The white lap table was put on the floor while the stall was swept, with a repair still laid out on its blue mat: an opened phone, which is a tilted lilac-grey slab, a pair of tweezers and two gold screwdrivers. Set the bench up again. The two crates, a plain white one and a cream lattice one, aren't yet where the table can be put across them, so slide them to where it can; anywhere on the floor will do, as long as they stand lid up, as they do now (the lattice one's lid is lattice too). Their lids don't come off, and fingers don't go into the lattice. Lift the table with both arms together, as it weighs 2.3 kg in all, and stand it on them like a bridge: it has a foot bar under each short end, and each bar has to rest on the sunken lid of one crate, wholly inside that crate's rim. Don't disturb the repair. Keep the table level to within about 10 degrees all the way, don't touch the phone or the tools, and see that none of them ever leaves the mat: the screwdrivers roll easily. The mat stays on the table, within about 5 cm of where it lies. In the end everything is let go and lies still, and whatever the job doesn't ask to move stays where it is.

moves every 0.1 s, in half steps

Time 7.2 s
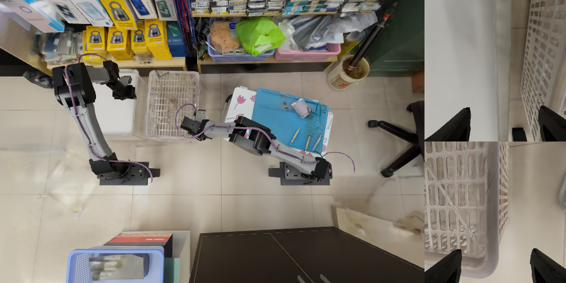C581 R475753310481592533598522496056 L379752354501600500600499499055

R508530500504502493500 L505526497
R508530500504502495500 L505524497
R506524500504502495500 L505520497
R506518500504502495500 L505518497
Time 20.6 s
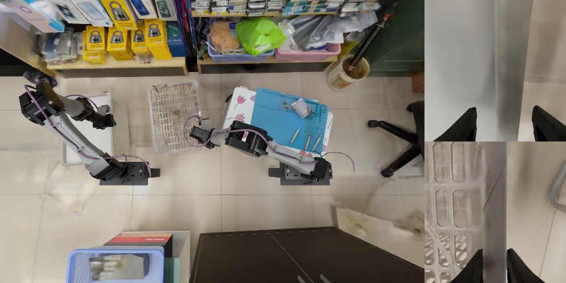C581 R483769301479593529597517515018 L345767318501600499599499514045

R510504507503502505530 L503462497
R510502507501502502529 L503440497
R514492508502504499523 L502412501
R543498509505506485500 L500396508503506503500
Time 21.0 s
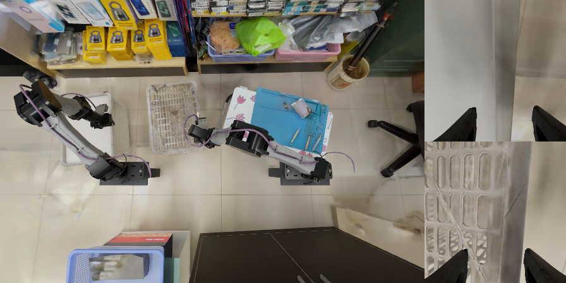C581 R475764301466590527594530517046 L346760318501600499599499514045

R563510506504508478500 L502408507
R579494503504508472500 L523414513504506501500
R599486496501508463500 L544416522504506501500
R632492500497510453500 L564430532508506502500
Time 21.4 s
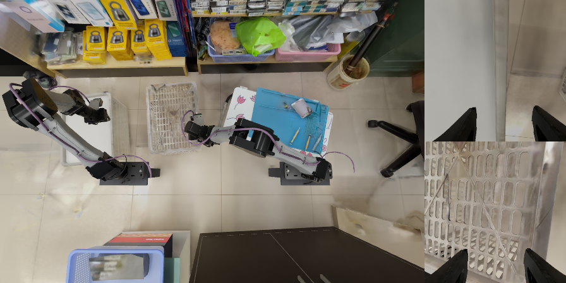C581 R468749304456585530590539519046 L348747322498600502599501514045

R650500510495510448500 L568444544511506503500
R651540504494510444500 L545468530510504503500
R651576499493510441500 L523484513
R643602489493508441500 L505488506
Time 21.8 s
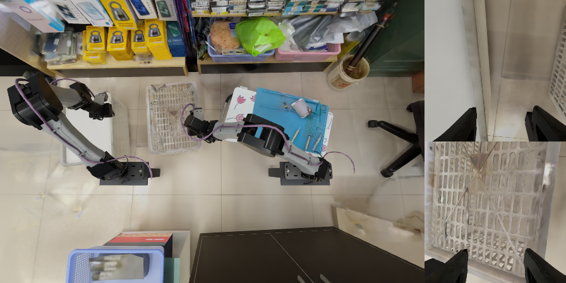C581 R470738307455584531589541518046 L355743326498600504599502512045

R642610480491506441500 L499488504
R637606481492506443500 L499488504
R637606481492508443500 L499488504
R627596482493508446500 L499488504
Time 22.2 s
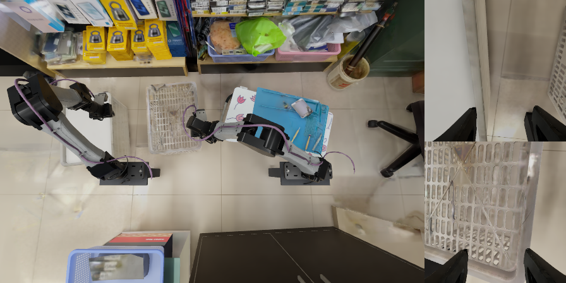C581 R475742305461587529592535518046 L356743326497600505599502513045

R618558496495508453500 L515484521508504502500
R621530515494506458500 L536488534512504502500
R618502531491504466500 L556494542514504502500
R606474544493504475500 L570498550516504501500
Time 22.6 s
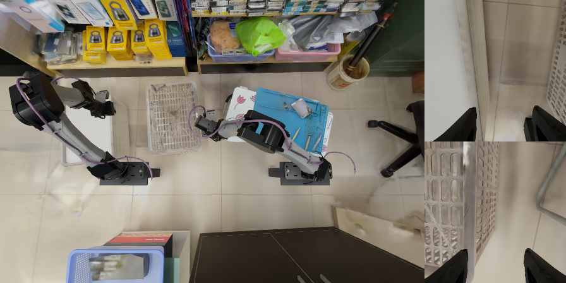C581 R492750308478594527597518513046 L360741329496599510599503511045

R565458532494502484500 L551500538513500500500
R555452527493498489500 L545502539515498498500
R560460522491496489500 L548502542515496498500
R582468518488496486500 L560506545517498499500
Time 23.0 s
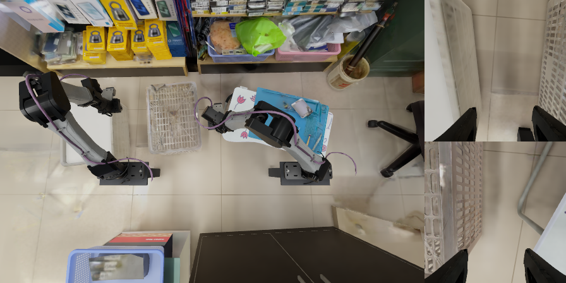C581 R501746315481595527598516512046 L368741335496599516599503510045

R569476514487498488500 L551504538513498498500
R571476513487498488500 L552508535513498498500
R570474511486498490500 L553510533514496496500
R583472510483498488500 L564514532516498496500
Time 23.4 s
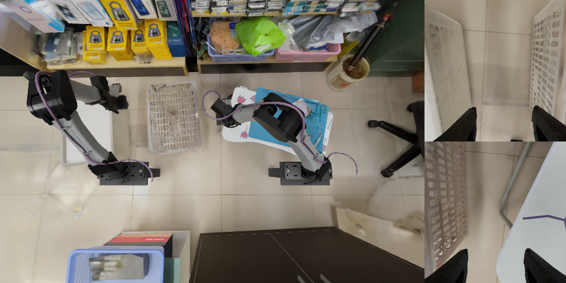C581 R512745319486596523599512511046 L376741340496597523600502510045

R563474506486498492500 L553514524511498497500
R569476508486498492500 L558516524512498495500
R575478502484496491500 L558520524512498493500
R588478499480496490500 L568522525513498491500
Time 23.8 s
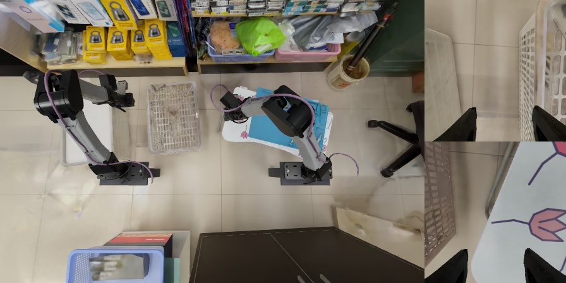C581 R523744324488597519599510509046 L384741345498595530600499509045

R568478497481498492500 L556524517508500494500
R570476496481498492500 L559528512507500492505
R574478491481496494500 L560530510507498492505
R587478489478496496500 L572532511509500490500
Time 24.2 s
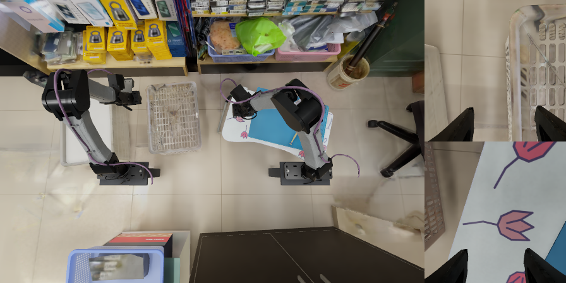C581 R534743327489598514599510508046 L393741349501593536600496508050

R571480488481498494500 L561530506507500492500
R572480488480498496505 L559528505507500492500
R574480483478498497505 L561526506507498490500
R584478477475496499500 L570526509509500490500
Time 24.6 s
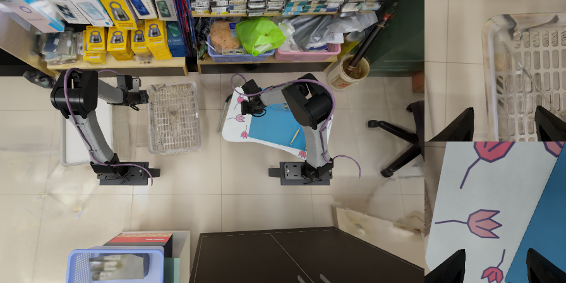C581 R546743328490599509599510506050 L403742351505591541599492506050

R567478478479498500500 L560528501505500491500
R570478477479498502500 L560526501505500489505
R569478473476498503500 L560526501505500489505
R580478470473498506500 L572526503508500488500
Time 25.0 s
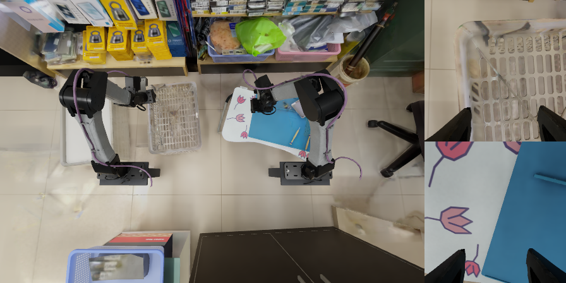C581 R558742330489599504599511503050 L412743353510589545599487504054

R565480472478498504500 L559526497505502491500
R565478465477498508500 L561524498505502489500
R564478461476498510500 L561522500506500487500
R573476459473498513500 L571524499507500485500
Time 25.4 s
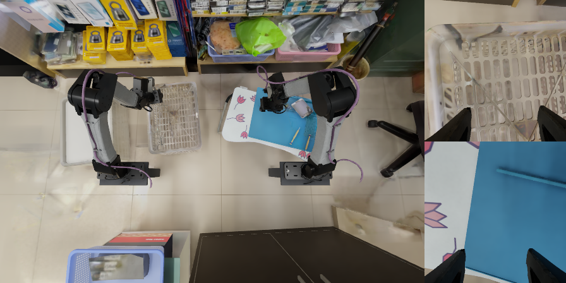C581 R570742329486599498599514500050 L422743353515586548598482502054

R559478463478500512500 L560526495505502489500
R558478459477500514500 L562524496505502489505
R558478455478498518500 L563520498506500487505
R568476454476500524500 L574520497507502485500
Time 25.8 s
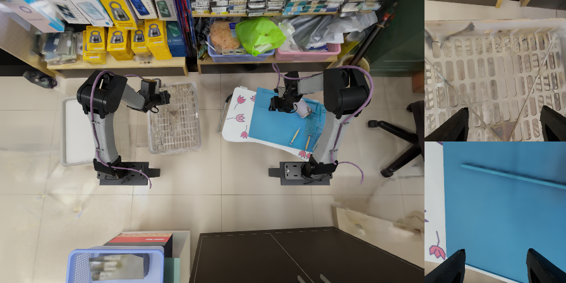C581 R582742329480598495598520497050 L431744352521584550597476500059

R553478455478502518500 L559520497505502489500
R549478454479502523505 L561518500506502487500
R545480453481500528505 L563516500507500485500
R558480453482502532500 L575516500507502483500
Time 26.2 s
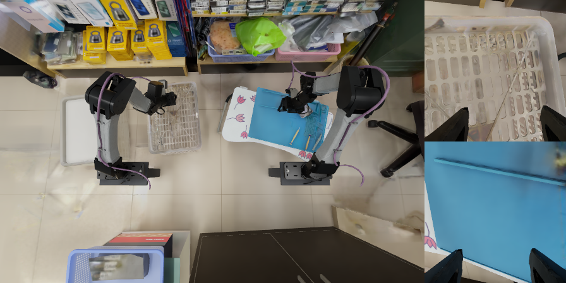C581 R594741327472596493596528492054 L441745351526582551596471497059

R544484457482504526500 L563516498506502487500
R540488456485502529500 L564514494504502487505
R535490452485502535500 L564514494505502485505
R549490450486506540500 L574516491505502483500
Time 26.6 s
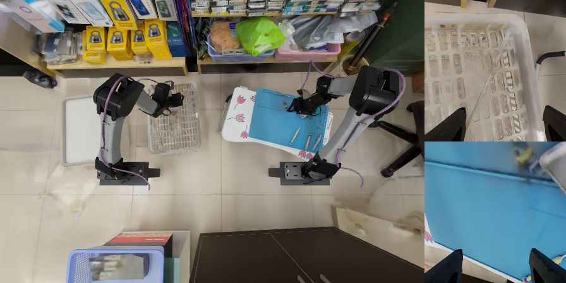C581 R606741325463593496592537488054 L450745350533579553593465495063

R537488455486506533500 L561518491504504487500
R530484455490506534500 L562516487502504486500
R526482456495504538500 L564514488503502484500
R538484457497508543500 L575514485503504482500
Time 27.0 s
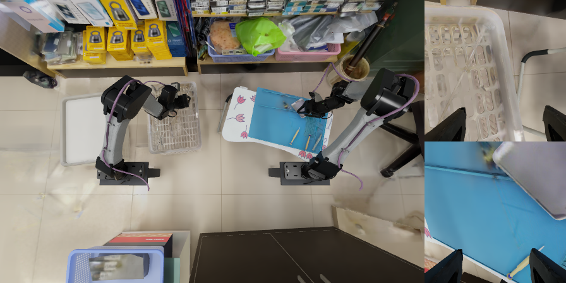C581 R618741323454589501587546484054 L460745348539576553591459492063

R553486455500514542505 L585516475504506480505
R551484457502514542505 L585516473502506480505
R540482458506512543500 L581516474502504480500
R537482459508512542500 L578516476502504480500
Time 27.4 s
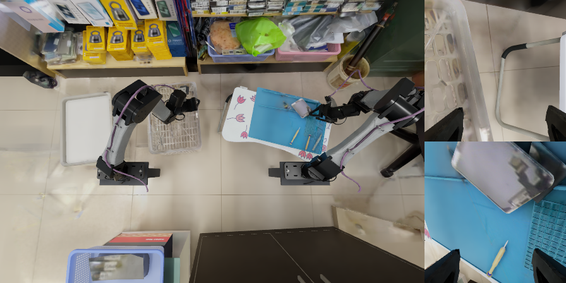C581 R634743320446583513581556480059 L472745344548572551586451488067

R535482458511512541500 L577514473502504480500
R535482458513514541500 L578516471500504479500
R510478467507508538500 L556516479501504484500
R507478469508510536500 L555516477500504485505
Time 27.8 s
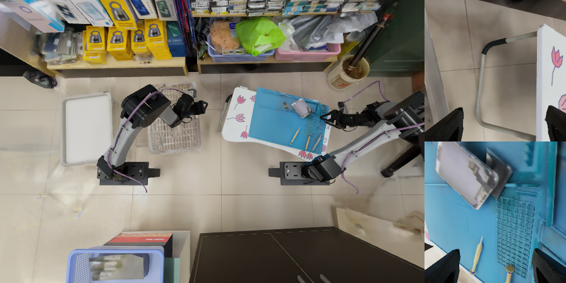C581 R647745315442577525575563480059 L483745340555567550582444486068

R512478466510512536500 L556518473498504485505
R527482466514516536500 L567520466499506483500
R516480469510514534500 L555520469500506485500
R513480464510514534505 L554522466498506485500
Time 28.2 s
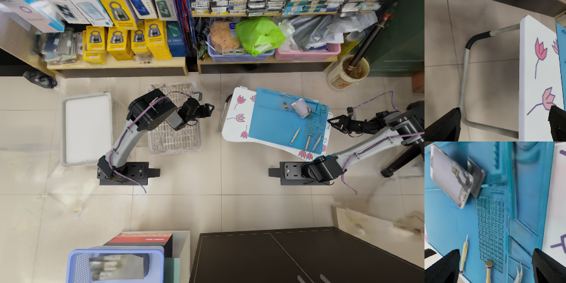C581 R658748311441573535571567480060 L492746335561564547577439484072

R512480466513514533505 L553524468498504485500
R524484468517516534500 L565524465497504482500
R509480471511514533500 L552522468498504485500
R510482467513516533500 L550526465498504487500
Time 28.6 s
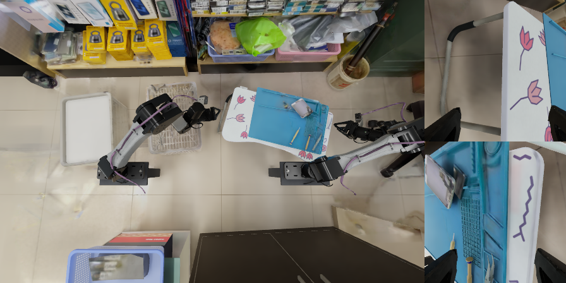C581 R667750306443568545569570482063 L500747331566561544573433483072

R505482468513516533500 L545530468498504487500
R510486474515516532500 L547534468498504487500
R504486474514514531500 L543534467498506487500
R487476481510510530500 L531528474498504491500
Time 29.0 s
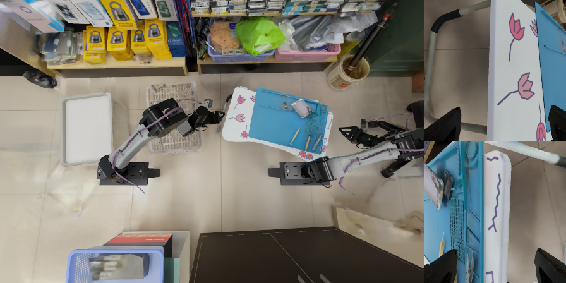C581 R675754301445564554567572483063 L507750327570558542569430483072

R475478492507508531500 L522532484500502492500
R470482497507506531500 L516534490500500494500
R470490501506506529500 L514538489
R467492498505508531500 L508540486
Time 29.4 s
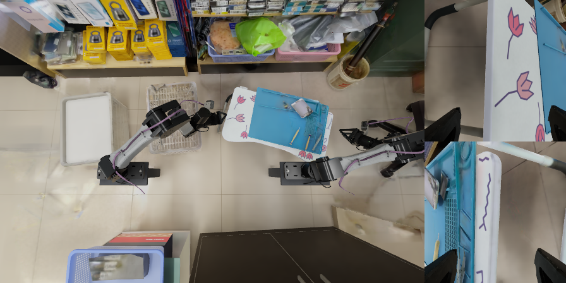C581 R677756300445562556567573484063 L509752326571557541567428483072

R468486497503508530500 L508536486
R473484498504508528500 L510534488503502497500
R473484498504508528500 L509534490
R473484498504508528500 L507534490
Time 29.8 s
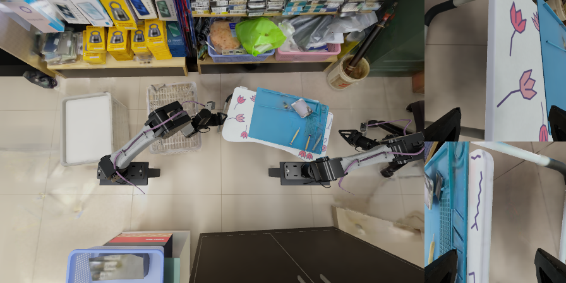C581 R678759300446561558566573485063 L510755326572556541567427483072

R469482499504506528500 L506530487
R466476500501506530500 L503526489
R466470502501506530500 L503520489
R466468502502506528500 L503520490
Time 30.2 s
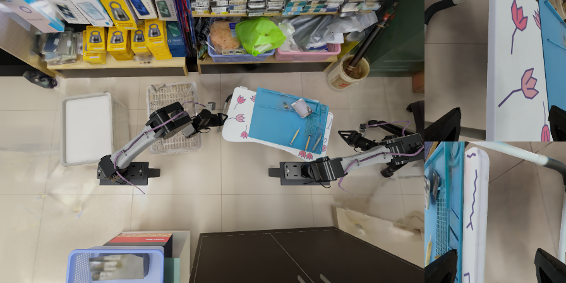C581 R678760299446561558566574485063 L511756326572556540566427483072

R466468502502506528500 L501520490
R466468502500506527500 L501520490
R466470500500504527500 L498518491
R469476499499504525500 L499512496
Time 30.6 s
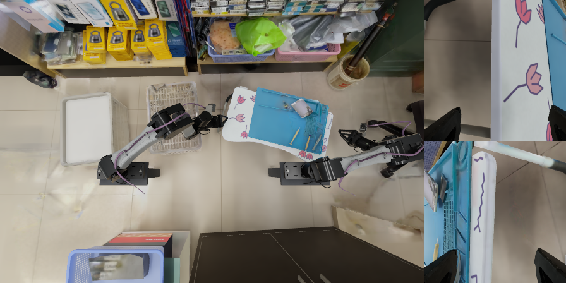C581 R676759300444557560562577485063 L511759324573556540566427482072

R474480496498502520500
R480486496497500516500 L503494505
R487488496497500510500 L501496504
R493494496
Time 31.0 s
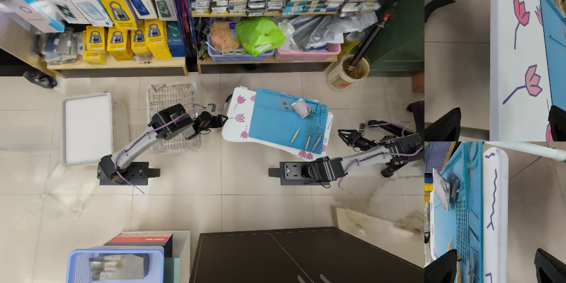C581 R674757300441553560557581484063 L511758324573555541565427482072

R497496497
hold
hold
hold
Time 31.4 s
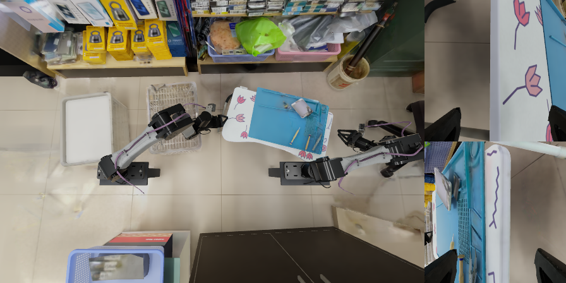C581 R673757299440553560555582484063 L511758324573555541565427482072

hold
R504498499
R506498500
R506498502
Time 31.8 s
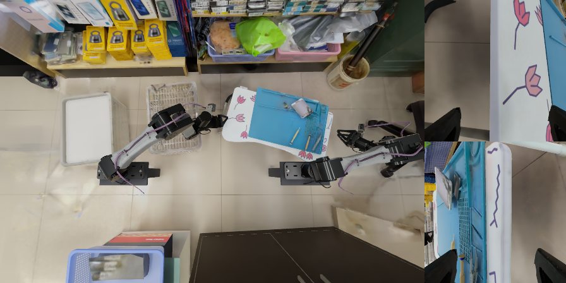C581 R673757299440552560555582484063 L511758324573555541565427482072

R508498502
R508498502
R502504507 L507508504
R494512513 L514514510498502499500
R482524524 L529528521
R475532534 L537542524
R472534546 L541552523496502505500
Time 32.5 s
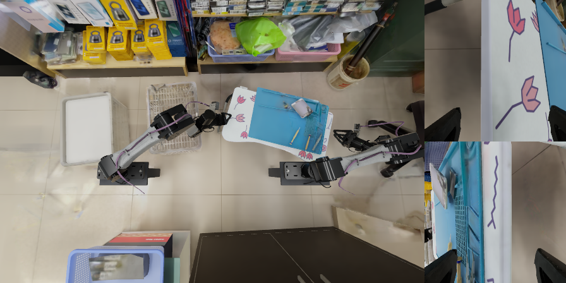C581 R668760301439553559554582483063 L517760329574552542563425480072

R474532551502502494500 L536554519494502507500
R488524540504504495500 L522544511494502507500
R495518536504506495500 L519538506494502507500
R502512534504506493500 L518532503494502507500
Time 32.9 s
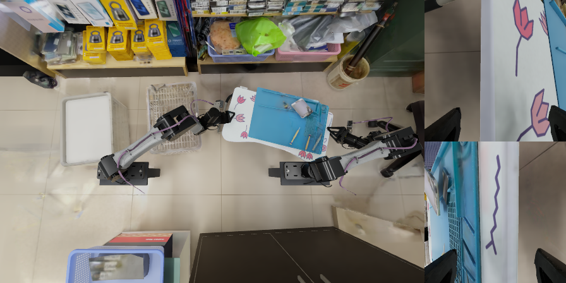C581 R664765305439553558555582483063 L523765332574553542564426481072

R495512532504506495500 L522528504494502505500
R495508530504504495500 L516524503496502505500
R503502530506504495500 L513522498496502505500
R510498528506504493500 L510520495496502505500
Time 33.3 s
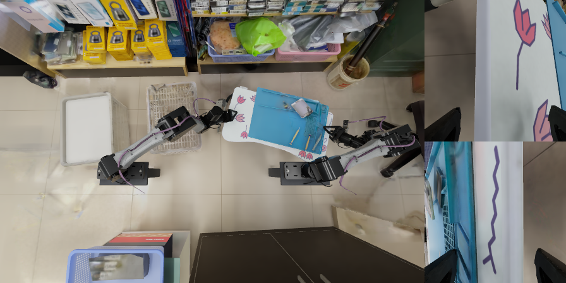C581 R660767307439553558554582482063 L526766334574553541564426481072

R508498528506504493500 L512518493496502505500
R505498526506502495500 L515516492
R503498526504502495500 L517514493
R505498525506502495500 L515516492
